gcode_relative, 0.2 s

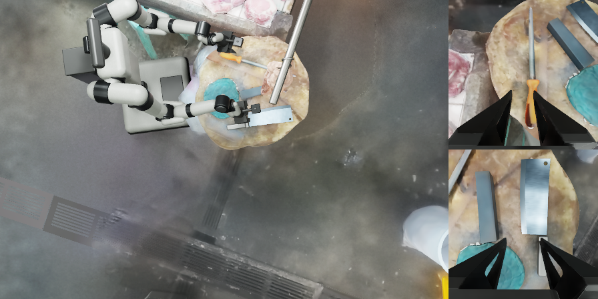R 575 -270 91, 45 3 -89, 4 -100 -1, 61. L 559 49 98, 56 -25 -79, -41 -91 0, 38. Base. Camera 500 -447 2003, -3 1 -100, 99 -13 -3

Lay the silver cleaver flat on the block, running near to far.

T1 G91 G1 X-13.6 Y-6.3 Z1.6 A1.4 B2.0 C0.4 S59.8
T2 G91 G1 X-0.3 Y-0.4 Z2.8 A-0.2 B0.0 C-0.1 S39.5
